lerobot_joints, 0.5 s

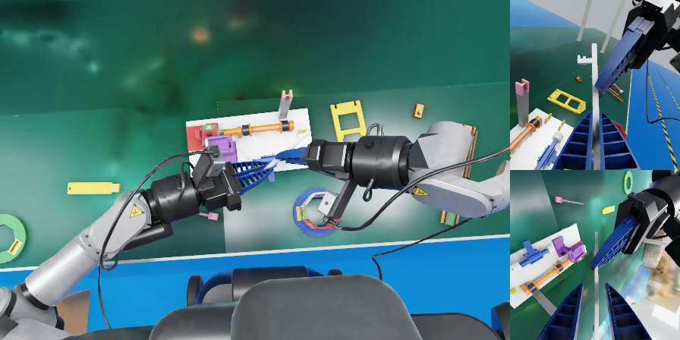R joints -65 -87 71 -132 78 -23 -30, 322 -51 309, 18 74 -64, 12 63 77, 30. L joints -12 56 -35 -122 -66 -26 -39, 304 -9 283, 26 -95 -19, -86 -32 40, 8. Camera 184 21 1071, 15 -1 -99, -6 -100 0
{"right_j1.pos": -64.8, "right_j2.pos": -87.4, "right_j3.pos": 70.5, "right_j4.pos": -131.8, "right_j5.pos": 78.5, "right_j6.pos": -23.0, "right_j7.pos": -29.9, "right_grip.pos": 29, "left_j1.pos": -12.0, "left_j2.pos": 55.9, "left_j3.pos": -35.2, "left_j4.pos": -121.6, "left_j5.pos": -66.0, "left_j6.pos": -25.5, "left_j7.pos": -39.0, "left_grip.pos": 7}

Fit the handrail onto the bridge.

{"right_j1.pos": -65.6, "right_j2.pos": -85.7, "right_j3.pos": 72.0, "right_j4.pos": -131.9, "right_j5.pos": 82.8, "right_j6.pos": -22.1, "right_j7.pos": -25.6, "right_grip.pos": 0, "left_j1.pos": -12.0, "left_j2.pos": 56.0, "left_j3.pos": -35.2, "left_j4.pos": -121.7, "left_j5.pos": -66.0, "left_j6.pos": -25.5, "left_j7.pos": -39.0, "left_grip.pos": 0}
